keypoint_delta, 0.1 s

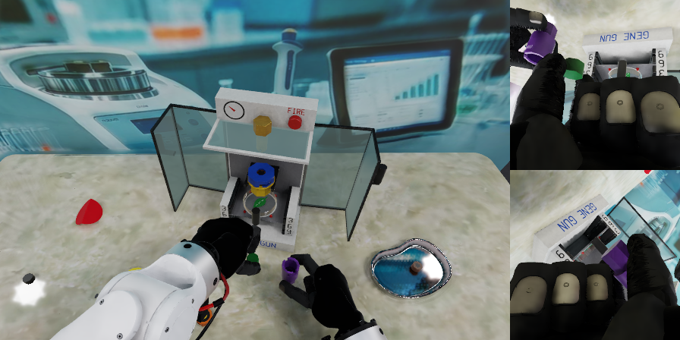R 69 605 296, -90 18 39, -40 -2 -92, 23, tips -33 -108 211, -35 -153 209, -15 -109 143, -2 -110 132, 8 -111 124. L -1 527 292, 62 78 9, -18 3 98, 18, tips -22 114 208, -23 152 206, -10 112 139, 3 112 130, 13 114 120. Camera 715, 0 72 70, 100 0 0

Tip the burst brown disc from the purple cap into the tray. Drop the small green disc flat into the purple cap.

R465499475523500527525500561t500500500 L509486497506498481498499516t500500500i500500500l500500500
